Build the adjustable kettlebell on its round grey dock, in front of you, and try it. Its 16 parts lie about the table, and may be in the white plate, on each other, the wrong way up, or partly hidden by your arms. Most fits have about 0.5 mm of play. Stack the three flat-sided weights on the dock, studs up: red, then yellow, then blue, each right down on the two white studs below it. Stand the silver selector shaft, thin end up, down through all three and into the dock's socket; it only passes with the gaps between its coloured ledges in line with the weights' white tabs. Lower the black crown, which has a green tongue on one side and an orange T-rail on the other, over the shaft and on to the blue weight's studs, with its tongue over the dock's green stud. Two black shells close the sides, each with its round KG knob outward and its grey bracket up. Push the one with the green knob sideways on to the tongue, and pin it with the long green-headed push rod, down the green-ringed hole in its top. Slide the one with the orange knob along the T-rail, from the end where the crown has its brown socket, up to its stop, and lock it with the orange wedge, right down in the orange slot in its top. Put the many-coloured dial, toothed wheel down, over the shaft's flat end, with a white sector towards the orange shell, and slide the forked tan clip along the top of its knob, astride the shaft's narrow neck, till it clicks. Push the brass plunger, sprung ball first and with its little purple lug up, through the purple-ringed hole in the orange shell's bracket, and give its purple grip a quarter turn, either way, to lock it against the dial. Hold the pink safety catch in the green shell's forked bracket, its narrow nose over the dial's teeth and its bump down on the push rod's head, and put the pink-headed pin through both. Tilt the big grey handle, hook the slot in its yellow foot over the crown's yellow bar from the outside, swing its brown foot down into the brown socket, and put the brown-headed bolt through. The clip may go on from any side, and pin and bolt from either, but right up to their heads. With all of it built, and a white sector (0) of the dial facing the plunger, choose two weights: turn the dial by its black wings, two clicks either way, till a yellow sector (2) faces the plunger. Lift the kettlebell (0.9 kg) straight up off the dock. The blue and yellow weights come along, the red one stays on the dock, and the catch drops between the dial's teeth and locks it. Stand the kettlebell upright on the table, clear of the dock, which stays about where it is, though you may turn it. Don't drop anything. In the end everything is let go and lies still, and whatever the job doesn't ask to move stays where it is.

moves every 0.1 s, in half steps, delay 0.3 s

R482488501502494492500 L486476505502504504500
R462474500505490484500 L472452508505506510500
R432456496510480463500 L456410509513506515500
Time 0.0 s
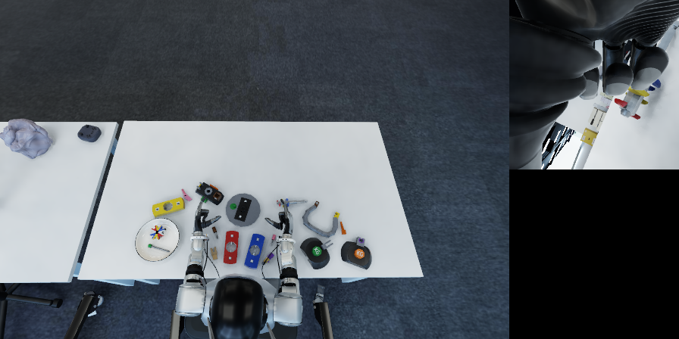C561 R527762341418485556557475578084e537750259 L461758340583481553444485582085e449750262

R409448494513470451500 L448386509517504519500
R397450484516464439495 L448366505521500523500
R392458475516462437495 L452358503526496524500
R398472464518460435500 L460360500526492526500
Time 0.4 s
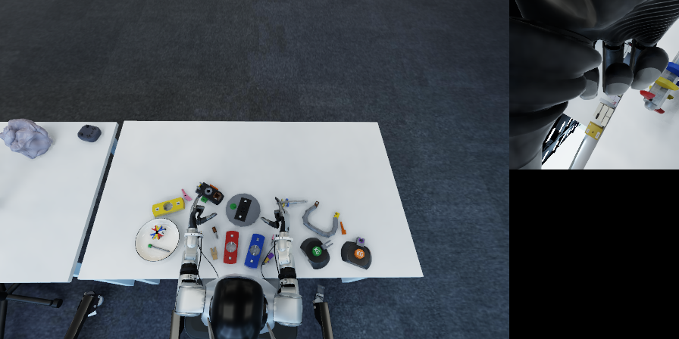C561 R519756341413494548547465581084e536750259 L456748342586484549449477583085e445749262

R405482458518460435500 L464366500526490526500
R419498453518460435495 L472390502520490525500
R427506448518460437495 L476408503514492525500
R439518446520460437500 L482446503507494516500
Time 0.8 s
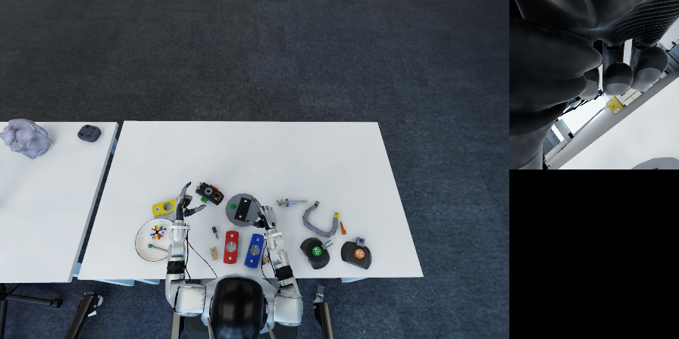C561 R500750337407525526509446584082e537750260 L449725343587491548453458578085e437745263

R451526445520460437500 L486472501504494508500
R463532444520458439500 L490490499
R473534446520458439500 L490490499
R485538449520458439500 L490490501
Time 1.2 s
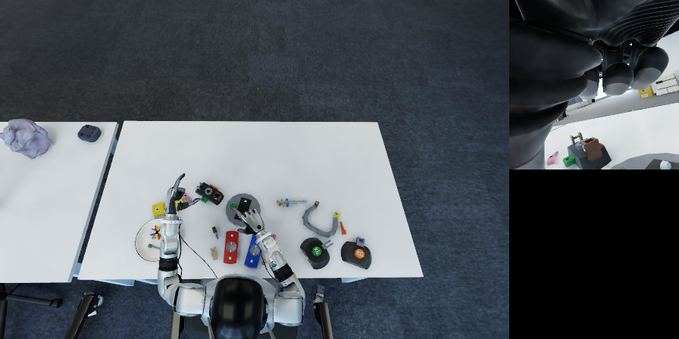C561 R488752327419559508466443575076e541748262 L446712343587498549457447574085e432741267

R493538450520458439500 L490492501
R503536454523458443500 L492494500
R509534457523460445500 L496494500
R510528467521466453500 L498496500
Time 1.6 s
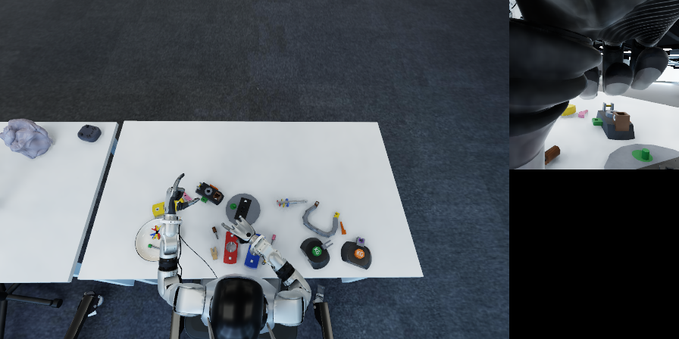C561 R483758317447584497428456554076e545746265 L446712343587498550457447573085e432741267

R511524477518472459500
R505532488511484475500
R502542494505494490500
R502530504
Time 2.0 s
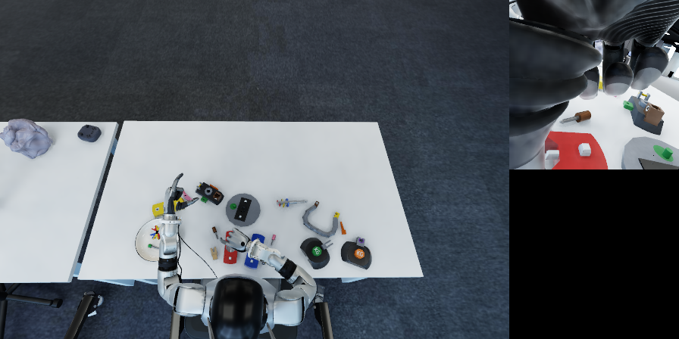C561 R483765309477597499407478529076e549743269 L445711343586498551456447572085e432741267

R502512508
R502498508
R502496508
R502496508
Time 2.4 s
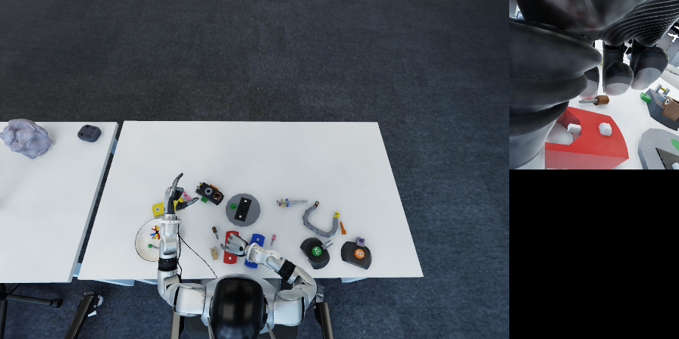C561 R484771307486599500404486522076e549743269 L445711343586498551456446572085e431741267

R502496508
R502496508
R502498506
R502498504
hold
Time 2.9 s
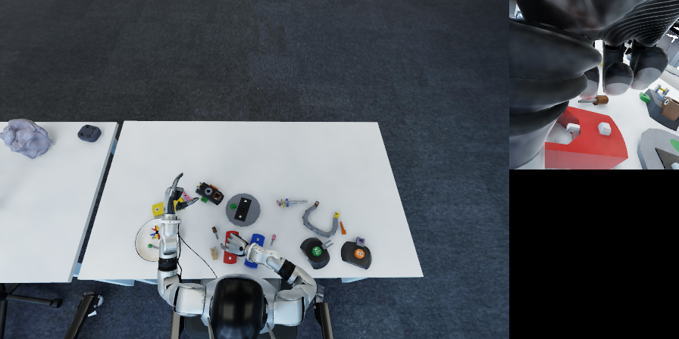C561 R484771307485599501404485522076e549743269 L445711343586498551456446572085e431741267

hold
hold
hold
R496508500
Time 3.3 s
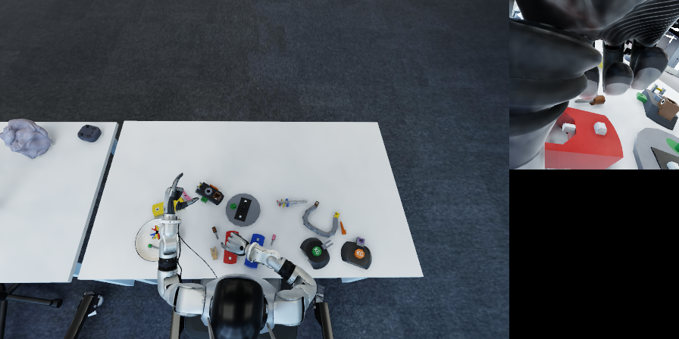C561 R484771308485599501404485523076e549743269 L445711343586498551456446572085e431741267

R492516500502500500500
R492522498
R492526496
R492518495502500498483
R492512493502500498483
R494506492500500500460
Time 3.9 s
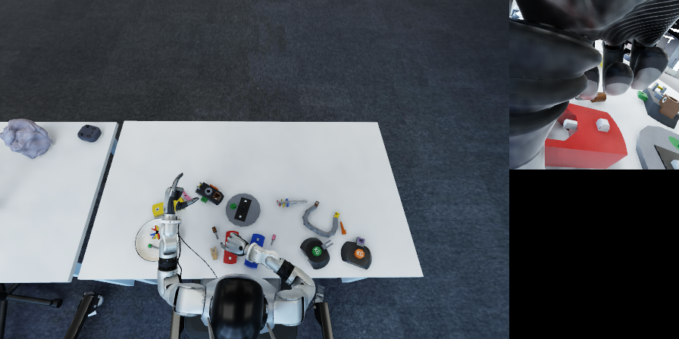C561 R483773308485599502404484524076e548744268 L445711343586498551456446572085e431741267

R496504494500498500460
R498504494500498498460
R498504494500498498460
R498504494500498498460
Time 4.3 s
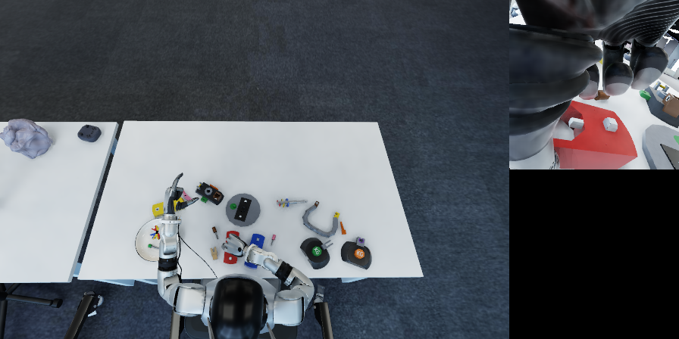C561 R482774308485599503404484524054e546744268 L445711343586498551456446572085e431741267

R498494494
R500484494
R498466496
R498450498
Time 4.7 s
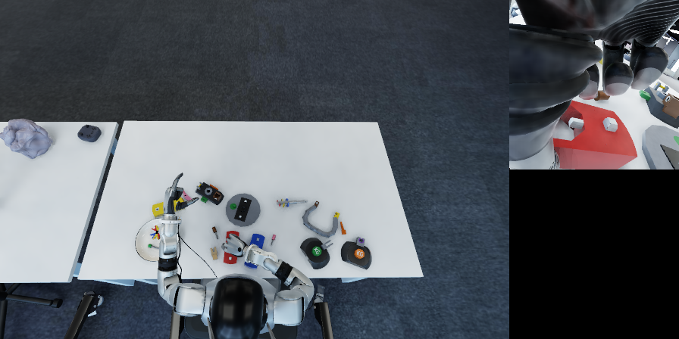C561 R482774308485599504404484524054e547744268 L445711343586498551456446572085e431741267

R496458502
R496476502
R498490504
R496490504
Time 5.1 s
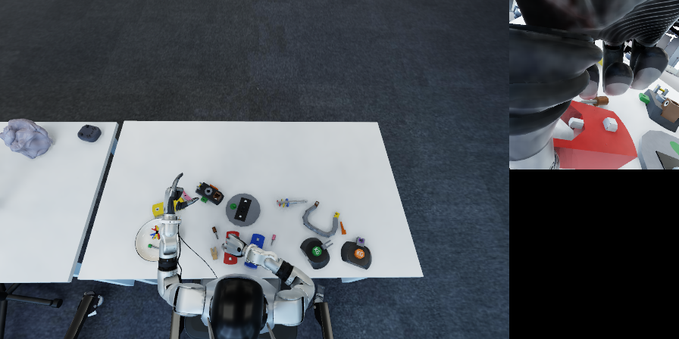C561 R482770307487599503404487524054e547744268 L445711343586498551456446572085e431741267

R496490504
R496490504
R498492502
R498496502
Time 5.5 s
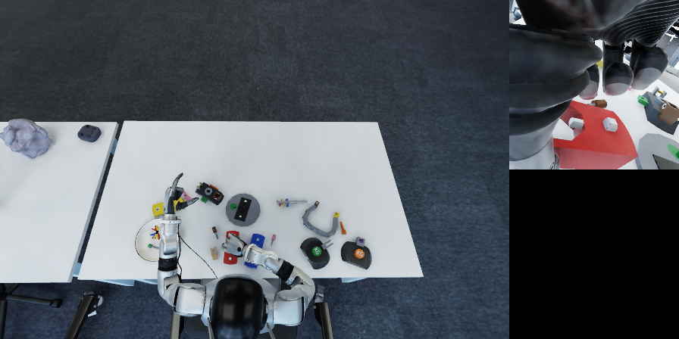C561 R482769307487599503404487524054e547743269 L445711343586498551456446572085e431741267

hold
hold
hold
hold
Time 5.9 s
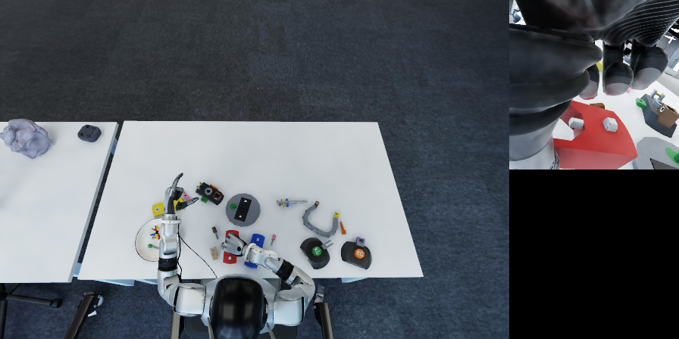C561 R482768307486599503404485523054e547743269 L445711343586498551456446572085e431741267

R499496524496496498490
R499490548494492498490
R504488568492494496490
R513492573488498495490
R514494569488502497490
R520494571488510499490
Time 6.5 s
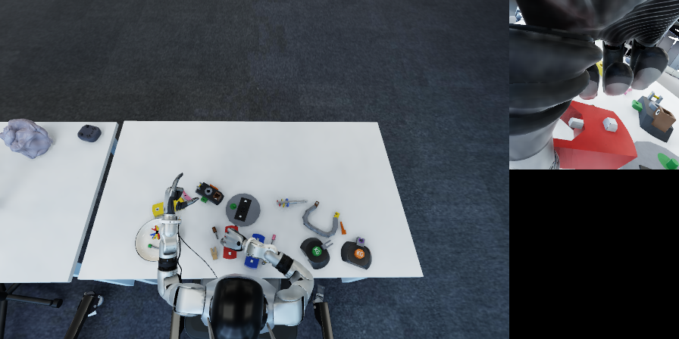C561 R481766313487599502403487520054e546741274 L445711343586498551456446572085e431741267

R524494573490516499490
R527494575494520500490
R531498576498522502490
R533500574502524504490
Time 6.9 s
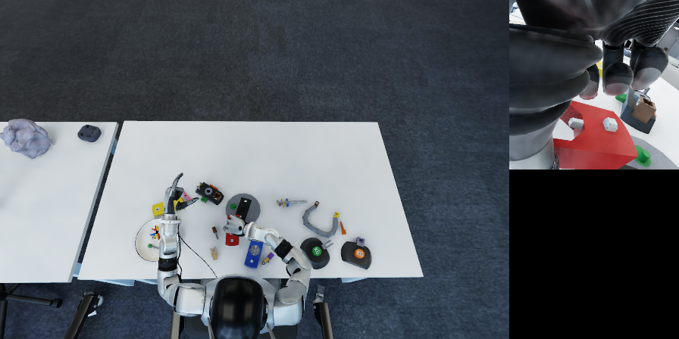C561 R484765325489599497403490522054e543735283 L445711343586498551456446572085e431741267

R532500570506524502490
R525498551506518500490
R523498543508514502490
R519498541508512504490
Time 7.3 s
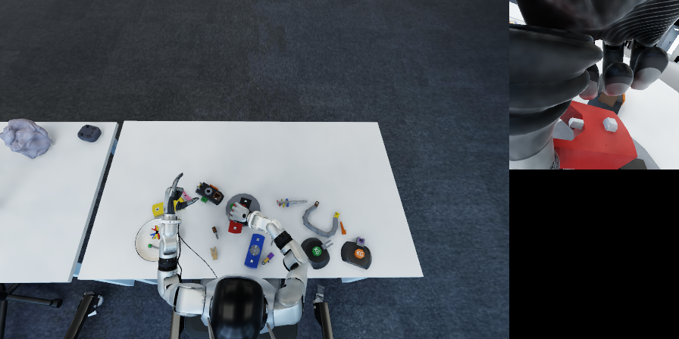C561 R488765337487599496407489534054e541731288 L445711343586498551456446572085e431741267

R519500541510514501490
R518500537508514502490
R516498531508510502490
R513494523506506500490
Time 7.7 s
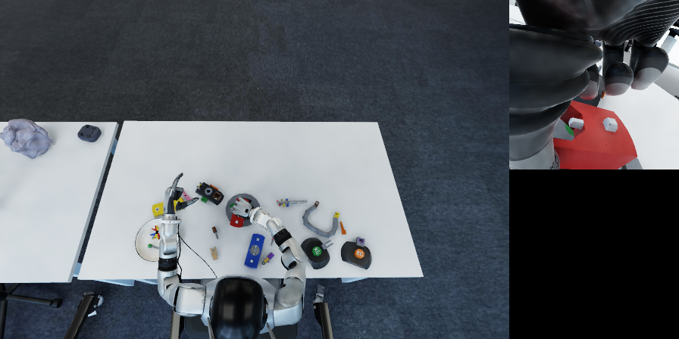C561 R490766343485599500409486540054e539730289 L445711343586498551456446572085e431741267

R511498519506504498490
R507502518
R509506519504504498490
R511508517
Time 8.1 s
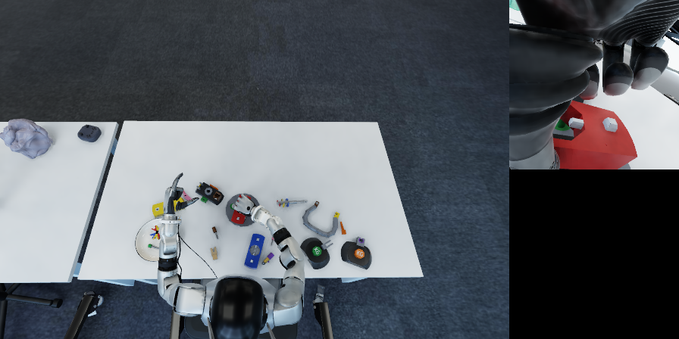C561 R492767347484599503412484544054e537730290 L445711343586498551456446572085e431741267

R511506513
R509502511
R507498510
R504494508
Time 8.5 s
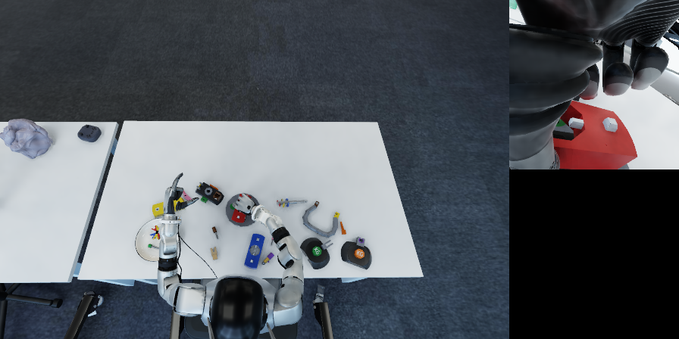C561 R492768349484599504412484545054e536729290 L445711343586498551456446572085e431741267

R504494508
R502494506
R504494508
R504496506
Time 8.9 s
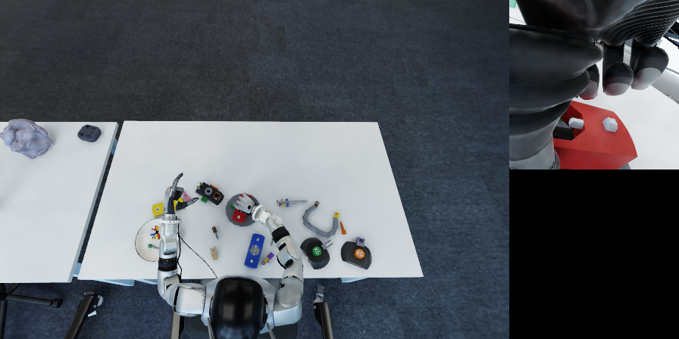C561 R492769349484599504412484545054e535729291 L445711343586498551456446572085e431741267

R504496504
hold
hold
hold
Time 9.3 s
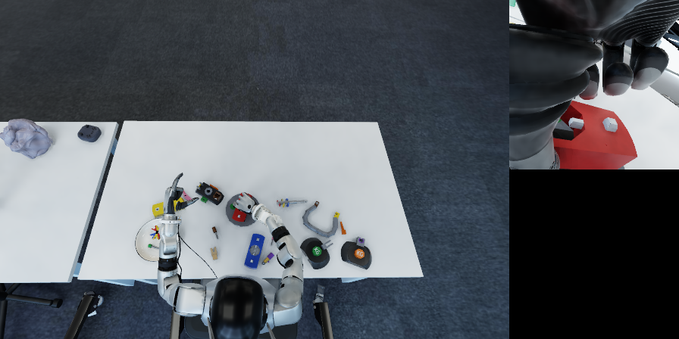C561 R493768350485599505412484545054e535729291 L445711343586498551456446572085e431741267

hold
R502504500502502500490
R502508502504502500490
R502508502
R502508498
R500508496
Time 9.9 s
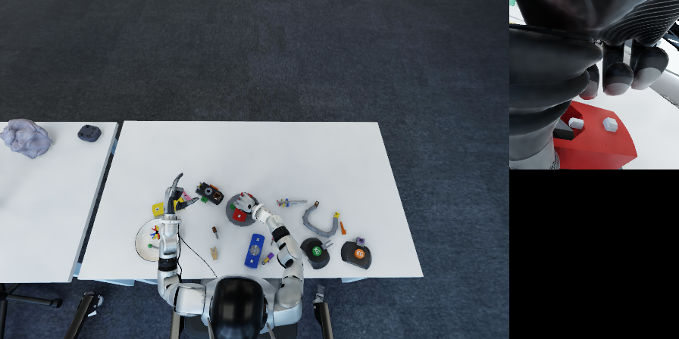C561 R493768350485599506412484546054e535729291 L445711343586498551456446572085e431741267

R500506496
R500506498
R500506496
R500506498
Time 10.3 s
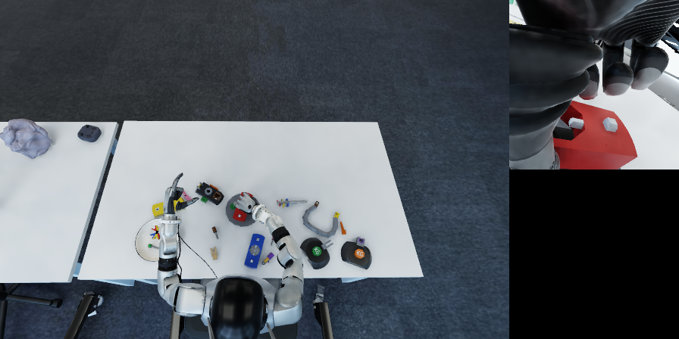C561 R493769350486599508413484546054e535729291 L445711343586498551456446572085e431741267

hold
hold
hold
hold
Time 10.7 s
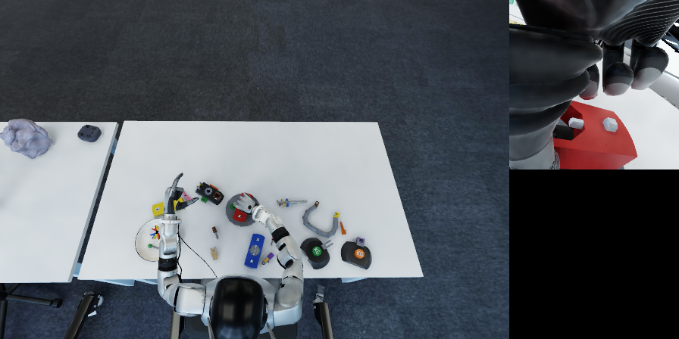C561 R493769350485599507413484546054e535729290 L445711343586498551456446572085e431741267

R500502500
R500504500
R500504500
R500506500
R500506500
R500508500
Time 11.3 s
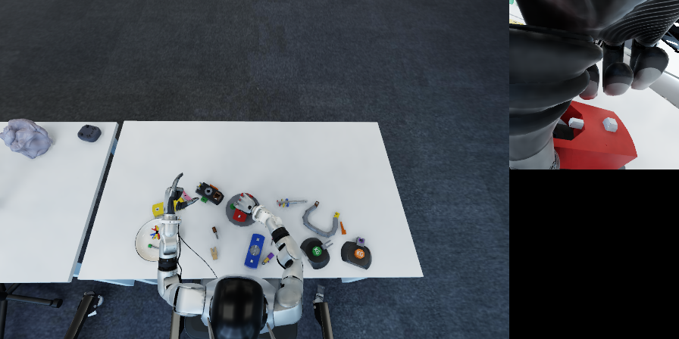C561 R493770350485599507413484546054e535729290 L445711343586498551456446572085e431741267

R500510500
R500512500
R500508500
R500504500
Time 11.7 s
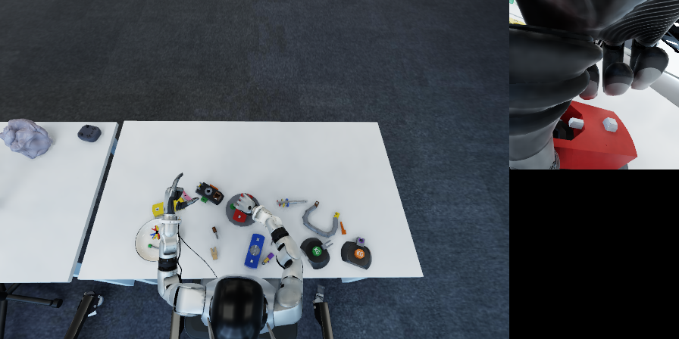C561 R493771350485599507413484546054e534729290 L445711343586498551456446572085e431741267

hold
hold
R500502498500494500490
R500502494500488500490
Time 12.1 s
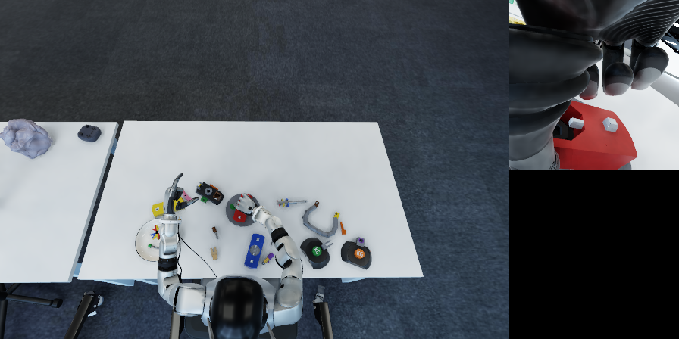C561 R493772350485599507413483546054e534729290 L445711343586498551456446572085e431741267

R500502492500484498490
R499502490500482498490
R499504488498480498490
R499504486498480498490
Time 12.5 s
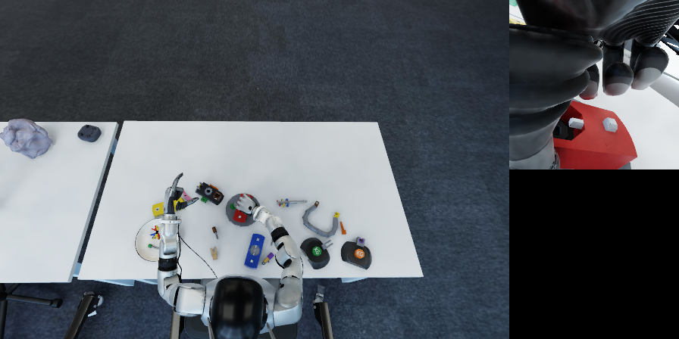C561 R493772350484598508412482543054e534729291 L445711343586498551456446572085e431741267

R499504488496486498490
R499504490496492498490
R500504494
R500504492
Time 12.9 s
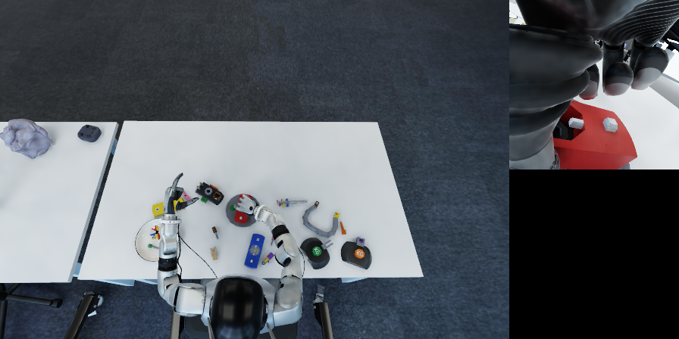C561 R493771349484598507408482534054e533727292 L445711343586498551456446572085e431741267

R500504494
R498504492
R500504494
R500504494
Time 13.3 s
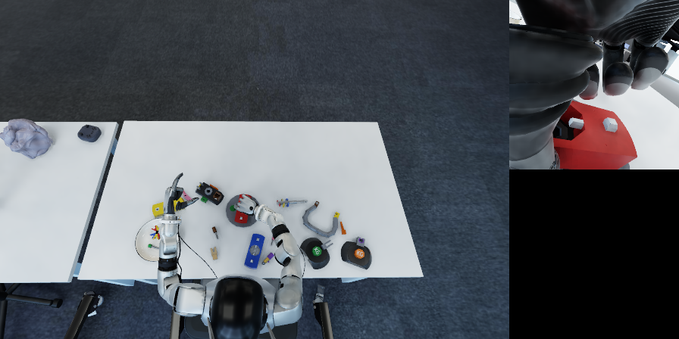C561 R493771349484599507407483533054e533726292 L445711343586498551456446572085e431741267

R500504494
R500504496
R500504496
R500504498
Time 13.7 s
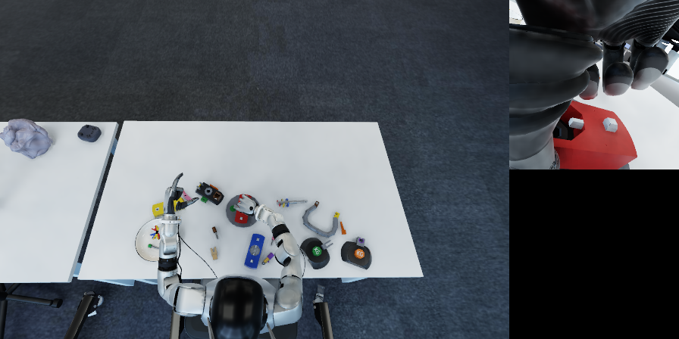C561 R493771349485599506407483533054e533726293 L445711343586498551456446572085e431741267

R498504498
R500504498
hold
hold
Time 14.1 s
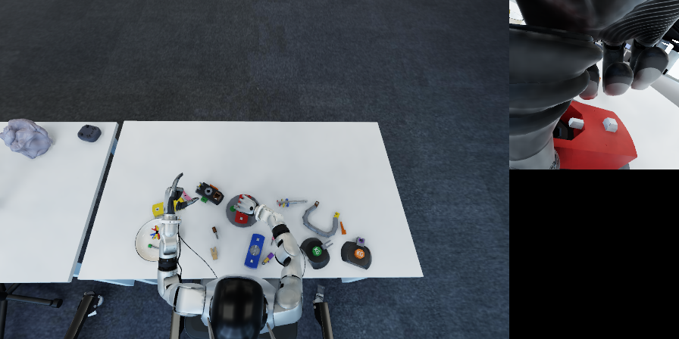C561 R493771349484599506407483532054e533726293 L445711343586498551456446572085e431741267

R500502498500500500514
hold
R500502500500500500510
R505494514
